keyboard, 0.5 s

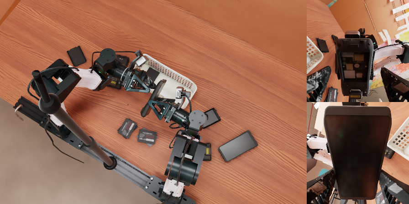R 7 1213 360, -86 1 52, 26 87 41, 70. L -10 1191 406, 86 0 -50, -25 -87 -43, 92. Camera 1394, 0 96 28, 100 0 0

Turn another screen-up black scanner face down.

R> x21 L> d11 r6 s1 i1 e1 l1
